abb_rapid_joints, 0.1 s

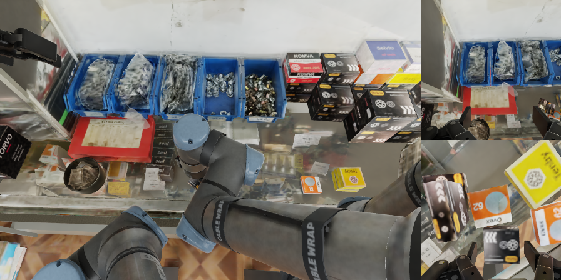R joints -25 -100 -132 -38 90 100, 298 42 23, 0 0 -100, -59 -81 0, 70. L joints -45 -53 -111 -86 69 42, 376 321 432, 48 -3 -87, -4 -100 1, 88. Camera 58 -10 734, 48 2 -88, 3 -100 -1
T_ROB_R: MoveAbsJ [-25.2,-99.6,-132.5,-37.6,90.0,100.5], vmax, fine, tool0;
T_ROB_R: g_MoveTo 69.9;
T_ROB_L: MoveAbsJ [-45.5,-52.8,-110.7,-86.0,69.0,42.3], vmax, fine, tool0;
T_ROB_L: g_MoveTo 87.6;

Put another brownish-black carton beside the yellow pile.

T_ROB_R: MoveAbsJ [-25.4,-101.2,-132.9,-35.8,90.3,100.3], vmax, fine, tool0;
T_ROB_R: g_MoveTo 29.8;
